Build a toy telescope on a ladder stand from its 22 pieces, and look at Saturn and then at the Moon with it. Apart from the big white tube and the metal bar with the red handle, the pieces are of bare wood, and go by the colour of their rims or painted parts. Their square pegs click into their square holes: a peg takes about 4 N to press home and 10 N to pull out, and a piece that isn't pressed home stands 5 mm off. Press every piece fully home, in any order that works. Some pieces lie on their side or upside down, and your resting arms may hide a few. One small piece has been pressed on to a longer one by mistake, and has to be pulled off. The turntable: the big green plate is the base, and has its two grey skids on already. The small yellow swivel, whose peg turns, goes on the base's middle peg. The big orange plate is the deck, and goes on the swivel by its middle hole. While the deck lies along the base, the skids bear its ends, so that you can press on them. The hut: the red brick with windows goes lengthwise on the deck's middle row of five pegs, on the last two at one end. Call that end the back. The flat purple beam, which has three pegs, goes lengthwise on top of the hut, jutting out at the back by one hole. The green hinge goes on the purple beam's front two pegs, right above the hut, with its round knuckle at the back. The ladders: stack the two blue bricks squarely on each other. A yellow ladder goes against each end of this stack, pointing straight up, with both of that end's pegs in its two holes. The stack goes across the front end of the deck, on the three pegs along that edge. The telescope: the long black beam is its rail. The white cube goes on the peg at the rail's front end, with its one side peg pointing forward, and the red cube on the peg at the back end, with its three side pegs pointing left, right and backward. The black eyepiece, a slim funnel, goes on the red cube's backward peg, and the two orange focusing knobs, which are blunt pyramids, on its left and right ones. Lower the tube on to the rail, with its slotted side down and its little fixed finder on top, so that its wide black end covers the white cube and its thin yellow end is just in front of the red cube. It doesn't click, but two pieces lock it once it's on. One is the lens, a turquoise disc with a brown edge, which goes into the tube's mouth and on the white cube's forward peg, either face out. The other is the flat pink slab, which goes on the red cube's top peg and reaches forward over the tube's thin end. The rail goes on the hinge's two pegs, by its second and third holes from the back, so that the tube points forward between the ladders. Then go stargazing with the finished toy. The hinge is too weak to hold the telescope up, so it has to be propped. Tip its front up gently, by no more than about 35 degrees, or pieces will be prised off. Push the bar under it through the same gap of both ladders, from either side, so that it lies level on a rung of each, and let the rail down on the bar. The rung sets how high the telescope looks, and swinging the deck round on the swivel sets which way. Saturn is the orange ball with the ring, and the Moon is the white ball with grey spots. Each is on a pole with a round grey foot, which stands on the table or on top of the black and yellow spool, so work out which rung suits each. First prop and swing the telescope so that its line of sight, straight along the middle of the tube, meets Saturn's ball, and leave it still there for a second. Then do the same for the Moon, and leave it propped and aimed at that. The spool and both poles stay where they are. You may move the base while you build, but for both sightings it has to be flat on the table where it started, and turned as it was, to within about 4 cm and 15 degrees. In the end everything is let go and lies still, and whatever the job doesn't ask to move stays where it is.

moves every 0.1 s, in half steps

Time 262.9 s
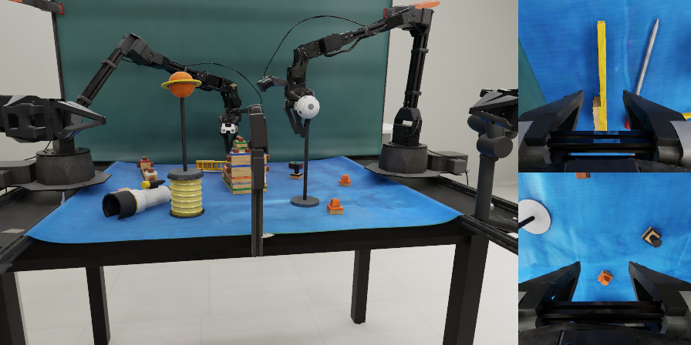C513 R523534501500600502485498599055 L470556559500600499504499400034

L500518498502498500475
L496526496500498502493
L496528494
L496530496
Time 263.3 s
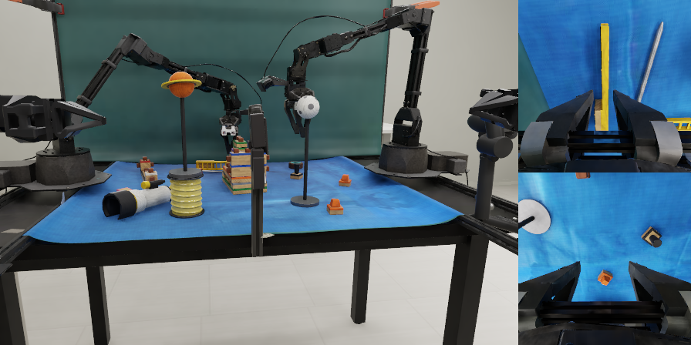C513 R523534501500600502485498599055 L470557560502600501504501400019

L496534494
L496536492
L494540494
L492540492498498506500
